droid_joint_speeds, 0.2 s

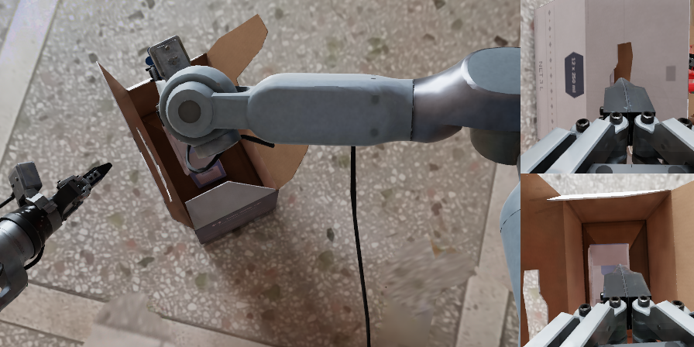R joints 0 73 -58 85 125 -25 69, 531 34 251, 36 6 -93, 16 -99 0, 0. L joints 51 -24 16 -98 -119 23 2, 462 174 272, 49 -68 -55, 10 -59 80, 0. Camera 131 32 1329, 23 -7 -97, -30 -95 0

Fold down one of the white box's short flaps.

[0.01, -0.01, 0.01, 0.03, -0.04, 0.02, 0.00, 1.00, 0.00, 0.00, 0.00, 0.00, 0.00, 0.00, 0.00, 1.00]
